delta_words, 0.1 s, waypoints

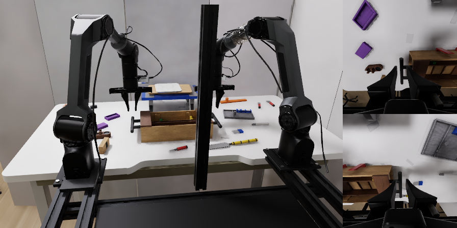R 173 387 974, 2 99 -14, 99 0 12, 23. L -156 384 936, 1 99 -12, 99 0 10, 23. Camera 475, 0 40 92, 100 0 0

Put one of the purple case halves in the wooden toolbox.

R left 2 up 4 tipaway 0 close 1 L up 2 tipnear 1 ccw 1 close 1
